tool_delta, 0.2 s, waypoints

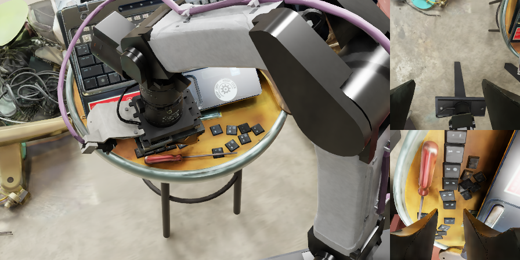R -13 687 389, -2 100 2, -37 -3 93, 32. L -359 396 323, -12 88 46, 97 0 26, 87. Camera 713, 0 87 50, 100 0 0

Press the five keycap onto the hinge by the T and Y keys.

R499502498499500502499 L500500500
